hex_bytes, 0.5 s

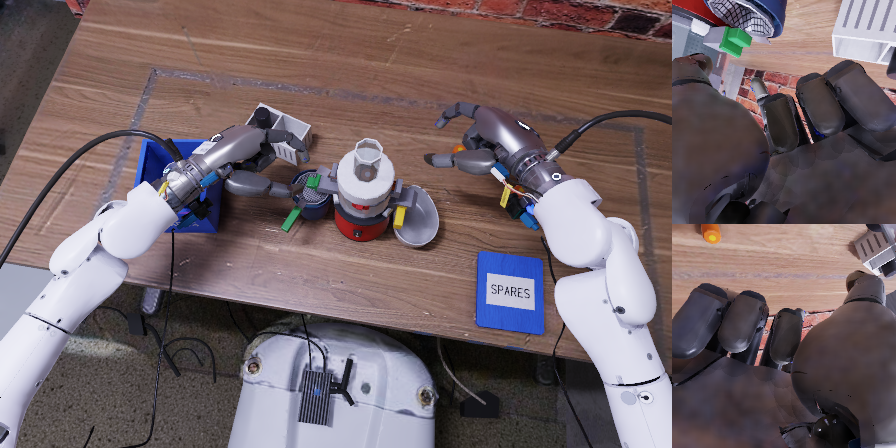R 165 638 386, -60 77 21, -37 -4 -93, 55, tips -57 -131 233, -55 -196 234, -20 -138 138, 3 -141 131, 16 -149 122. L -59 672 349, 76 64 -11, 15 -1 99, 42, tips -73 145 213, -71 196 214, -36 150 119, -14 155 117, 2 161 108. Camera 810, 0 93 36, 100 0 0

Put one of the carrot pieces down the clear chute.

9D764C84F83691984A6EC800800800800800800800800800800800800800800800800800800800800800887800800800800800800800800800800800800800800800
